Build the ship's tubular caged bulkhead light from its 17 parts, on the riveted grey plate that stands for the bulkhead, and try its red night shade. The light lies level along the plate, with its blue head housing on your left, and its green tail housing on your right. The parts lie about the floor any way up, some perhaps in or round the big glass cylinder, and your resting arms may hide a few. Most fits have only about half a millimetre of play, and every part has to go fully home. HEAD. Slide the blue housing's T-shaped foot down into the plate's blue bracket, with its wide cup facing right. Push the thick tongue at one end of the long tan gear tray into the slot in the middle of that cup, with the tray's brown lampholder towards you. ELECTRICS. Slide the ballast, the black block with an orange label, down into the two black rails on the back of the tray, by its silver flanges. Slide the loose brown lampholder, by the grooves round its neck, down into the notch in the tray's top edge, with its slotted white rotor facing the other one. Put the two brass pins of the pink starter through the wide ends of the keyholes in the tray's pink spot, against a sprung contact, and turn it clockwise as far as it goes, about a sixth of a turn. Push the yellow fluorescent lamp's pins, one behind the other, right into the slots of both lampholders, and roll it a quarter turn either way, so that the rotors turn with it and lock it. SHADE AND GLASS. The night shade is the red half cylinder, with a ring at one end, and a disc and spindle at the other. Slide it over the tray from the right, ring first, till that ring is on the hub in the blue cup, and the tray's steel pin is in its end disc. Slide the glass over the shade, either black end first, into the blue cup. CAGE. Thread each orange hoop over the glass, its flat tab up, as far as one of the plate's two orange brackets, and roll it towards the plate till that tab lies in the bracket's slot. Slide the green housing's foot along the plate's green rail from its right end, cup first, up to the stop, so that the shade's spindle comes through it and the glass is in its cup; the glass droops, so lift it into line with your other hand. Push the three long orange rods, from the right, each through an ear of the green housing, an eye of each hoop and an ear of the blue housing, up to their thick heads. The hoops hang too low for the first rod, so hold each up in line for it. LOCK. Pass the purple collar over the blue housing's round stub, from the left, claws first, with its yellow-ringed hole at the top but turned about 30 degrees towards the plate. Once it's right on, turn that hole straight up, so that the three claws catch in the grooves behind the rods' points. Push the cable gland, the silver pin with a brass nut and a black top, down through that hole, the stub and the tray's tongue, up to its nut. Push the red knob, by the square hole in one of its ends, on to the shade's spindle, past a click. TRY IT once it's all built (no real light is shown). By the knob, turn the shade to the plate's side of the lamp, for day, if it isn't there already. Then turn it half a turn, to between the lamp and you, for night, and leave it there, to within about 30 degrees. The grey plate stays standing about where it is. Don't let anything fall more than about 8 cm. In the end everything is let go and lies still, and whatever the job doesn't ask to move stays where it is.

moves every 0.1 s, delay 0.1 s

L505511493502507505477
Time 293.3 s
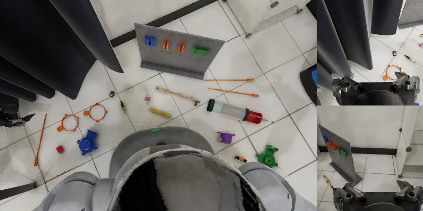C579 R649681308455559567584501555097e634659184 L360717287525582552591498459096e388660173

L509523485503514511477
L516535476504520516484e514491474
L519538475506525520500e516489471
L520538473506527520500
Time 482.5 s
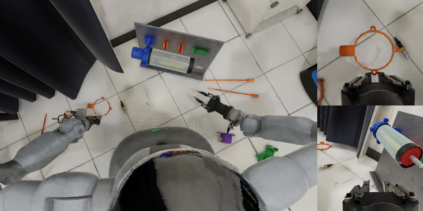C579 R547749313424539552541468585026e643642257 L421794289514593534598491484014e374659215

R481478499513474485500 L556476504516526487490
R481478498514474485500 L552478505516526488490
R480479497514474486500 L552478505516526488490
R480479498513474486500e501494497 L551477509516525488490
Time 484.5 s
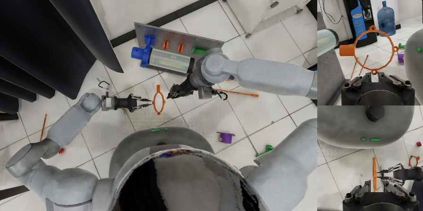C579 R515720301458590486410457490023e627623284 L495758304596528509505516401014e391686230

R498498501
R499499501
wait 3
R495511498501501499500
R490522495
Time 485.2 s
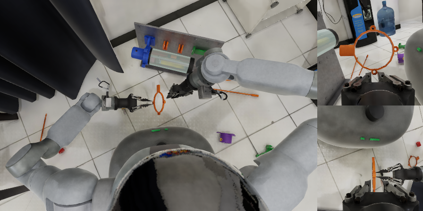C579 R514720302458590487411456490023e627623284 L495758304596528509505516401014e391686230

R489526490
R491524493
R494518496
R496514496
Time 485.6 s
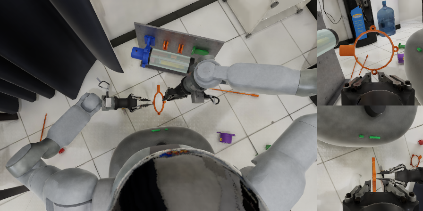C579 R510729300458590488410457490023e623627288 L495758304596528509505516401014e391686230

R498508498500501499477e498509502
R500504498500501499477e500507500
R499500499500500500486
R500500499500500501492
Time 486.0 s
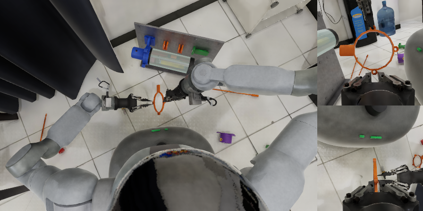C579 R509732300459590488410458490009e622630290 L495758304596528509505516401014e391686230

R500500499499500501492
R500500499499500500492
hold
hold
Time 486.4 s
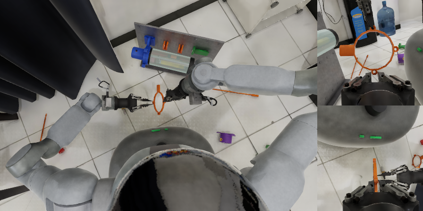C579 R509731300459590488410457491009e622630289 L495758304596528509505516401014e391686230

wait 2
L500500500500500500514
L500500500500500500510
L500500500500500500508
hold
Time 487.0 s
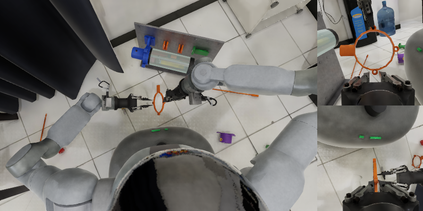C579 R509731299459590488410457491009e622630290 L495758304596528509505516401022e391686230

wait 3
L490497499
L480494499
L466490500
L458487501
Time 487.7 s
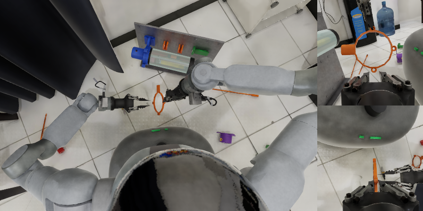C579 R509731299459590488410457491009e622629289 L487756303596527509505516401023e388683227

R515504500503502495492 L455495518500487500500e489490477
R530507501505503491492 L457504535500475499500e494497469
R547508501508506486492 L466511538499471499500
R559510503511508482492 L473512544499470499500
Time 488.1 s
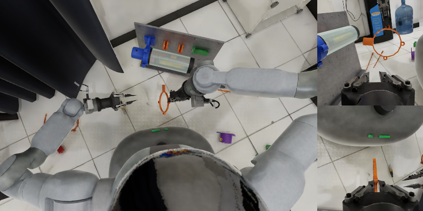C579 R518734301467594495406467491009e624629287 L472756312591527531528515405023e385680220

R559508502511509483492e518504479 L483512538499474499500
R557506504511511484491e517509479 L489511532500477498500e514518480
R552501509512512486491 L492507525500483498500e515518483
R548498513513511488491 L494506519500487499500
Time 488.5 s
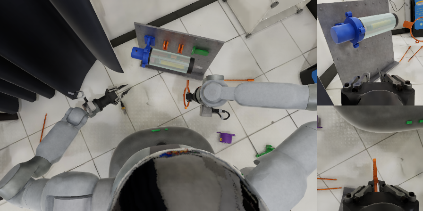C579 R544737306495598519400494504009e631629280 L464762327572526564563513423023e388684213

R545495518513511490491 L495501513501492500500
R543492523513512491491 L501499503
R534487534514510494491
R525484541513509497491e505502493
